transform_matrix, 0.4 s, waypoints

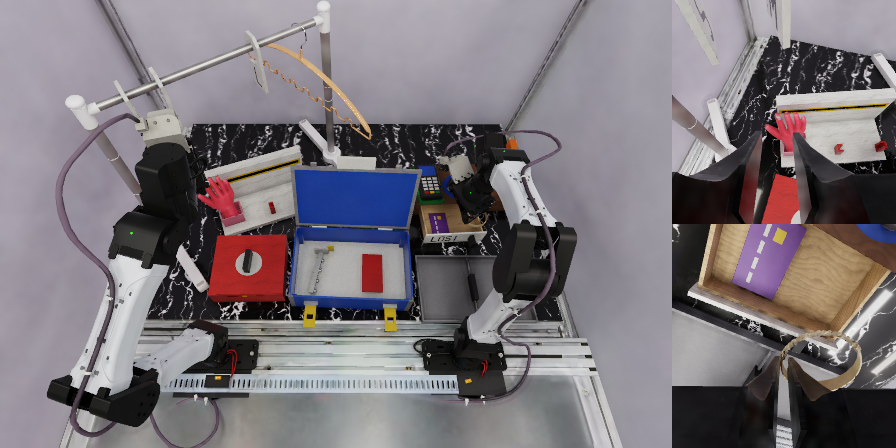R 331 -333 122, 20 8 -98, 50 -87 3, 5. L 294 315 381, 92 30 -25, 30 -95 -3, 24. Camera -171 12 947, 50 0 -86, 0 -100 0
right matrix: 0.845 0.497 0.196 0.331 0.492 -0.867 0.076 -0.333 0.207 0.032 -0.978 0.122; gripper: 0.005
left matrix: 0.248 0.298 0.922 0.294 0.047 -0.954 0.296 0.315 0.968 -0.030 -0.251 0.381; gripper: 0.024

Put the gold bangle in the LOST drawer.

right matrix: 0.826 0.541 0.159 0.356 0.534 -0.841 0.085 -0.327 0.180 0.015 -0.984 0.102; gripper: 0.000
left matrix: 0.248 0.299 0.922 0.294 0.047 -0.954 0.296 0.315 0.968 -0.031 -0.251 0.381
